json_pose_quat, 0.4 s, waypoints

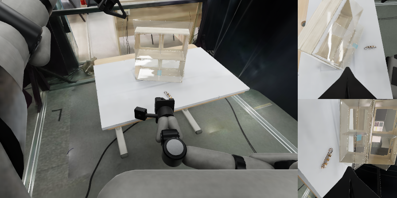R 484 7 97, 97 6 -25, 25 1 97, 0. L 679 155 355, 20 -68 -70, -96 -28 0, 0. Base. Camera 63 60 536, 69 0 -72, 0 -100 0
{"right": {"position": [0.484, 0.007, 0.097], "rotation": [0.419, 0.540, 0.576, 0.449], "gripper": 0.000}, "left": {"position": [0.679, 0.155, 0.355], "rotation": [0.230, 0.738, -0.554, 0.308], "gripper": 0.000}, "base": [0.000, 0.000, 0.000]}

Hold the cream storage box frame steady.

{"right": {"position": [0.484, 0.007, 0.098]}, "left": {"position": [0.678, 0.155, 0.355], "rotation": [0.230, 0.738, -0.555, 0.308]}, "base": [0.012, 0.016, -0.020]}
